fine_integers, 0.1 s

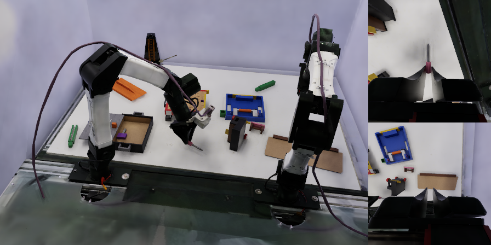R 248 -349 225, 57 -8 -82, -15 -99 -1, 14. L 172 31 51, -24 -48 -84, -89 45 0, 13. Camera -714 -79 863, 77 11 -63, 14 -99 0
24833,-34854,22513,29487,-2289,9399,1409,17193,3098,5119,13808,-22318,4015,1318

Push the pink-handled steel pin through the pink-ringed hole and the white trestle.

24838,-34860,22517,29496,-2317,9384,1429,17304,1901,3648,13195,-22239,4240,0
